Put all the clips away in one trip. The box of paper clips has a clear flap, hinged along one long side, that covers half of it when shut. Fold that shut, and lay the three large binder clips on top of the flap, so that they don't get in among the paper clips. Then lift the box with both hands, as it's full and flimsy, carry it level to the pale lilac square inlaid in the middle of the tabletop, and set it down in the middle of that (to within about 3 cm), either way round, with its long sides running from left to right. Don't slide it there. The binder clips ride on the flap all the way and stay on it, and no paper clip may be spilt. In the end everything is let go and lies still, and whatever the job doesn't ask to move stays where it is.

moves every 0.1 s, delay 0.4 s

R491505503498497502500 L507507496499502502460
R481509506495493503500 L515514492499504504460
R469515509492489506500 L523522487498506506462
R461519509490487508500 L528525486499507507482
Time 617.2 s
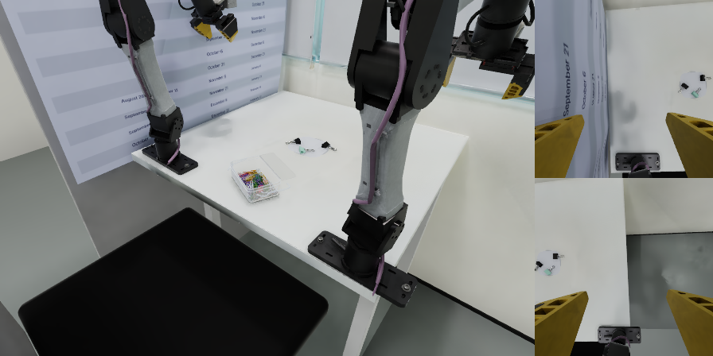C535 R600544394528588537576503435094 L466543506532587537577500436094

R458521507489487509500 L529525488500506507491
R457521505489487509500 L529525490500505507500
R457521504489487509500 L530526491499505507500
R458521504490487509500 L530527491499505507500
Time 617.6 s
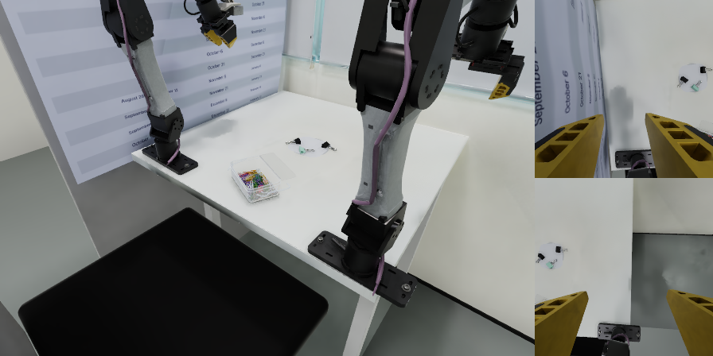C535 R594546397523590536582502442094 L471549502530590532572501431043

R458521504490487510500 L530528491499505507500
R458521505490487510500 L530528490499506507500
R458521505490487511500 L530527489499506506500
R457521506491486512500 L531527488499506506500
